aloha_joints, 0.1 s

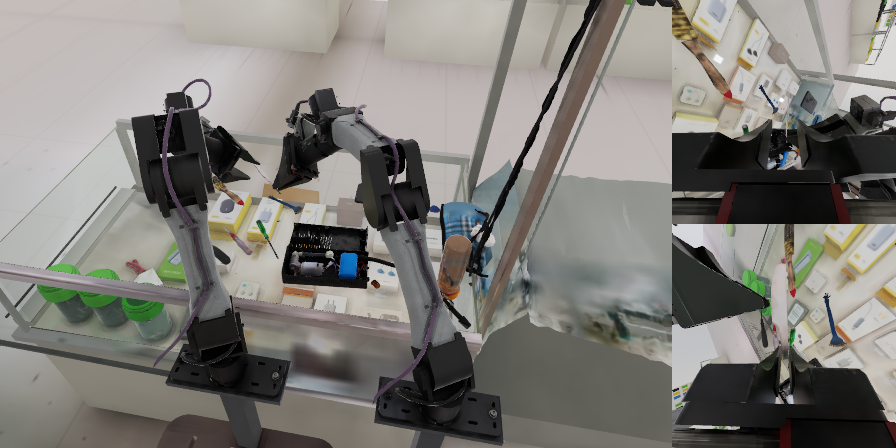R joints 31 141 128 -42 -41 14, 423 202 110, 3 79 -62, 52 -54 -66, 11. L joints 27 110 81 -26 38 -32, 446 281 126, 68 -34 -65, 43 -53 73, 39. Camera -370 -74 774, 71 13 -69, 18 -98 0
[0.468, 1.916, 1.408, -0.453, 0.662, -0.562, 0.45, 0.534, 2.465, 2.233, -0.729, -0.723, 0.237, 0.13]

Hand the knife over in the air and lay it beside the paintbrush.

[0.442, 1.939, 1.415, -0.401, 0.641, -0.594, 0.45, 0.533, 2.472, 2.236, -0.740, -0.722, 0.236, 0.00]
